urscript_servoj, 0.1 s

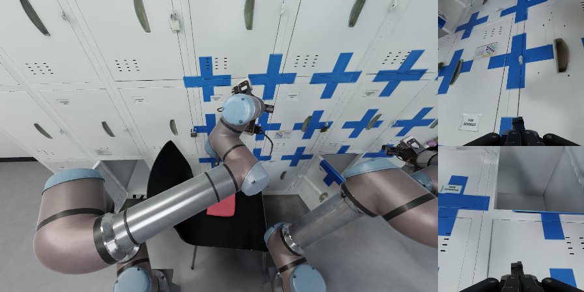R joints 18 -61 84 -133 -34 -65, 556 -872 288, 85 7 -52, -8 100 0, 0. L joints 27 -85 82 -140 -59 -26, 544 -176 569, 77 -39 -50, 40 91 -9, 0. Camera -51 -15 982, 68 1 -73, -1 -100 -2
servoj([0.3120, -1.0593, 1.4631, -2.3299, -0.6001, -1.1418]) # right
rq_move(255) # right
servoj([0.4703, -1.4895, 1.4325, -2.4490, -1.0374, -0.4548]) # left
rq_move(255) # left

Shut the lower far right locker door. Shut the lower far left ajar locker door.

servoj([0.3149, -1.0702, 1.4819, -2.3446, -0.6123, -1.1291]) # right
rq_move(254) # right
servoj([0.4695, -1.4897, 1.4288, -2.4459, -1.0366, -0.4559]) # left
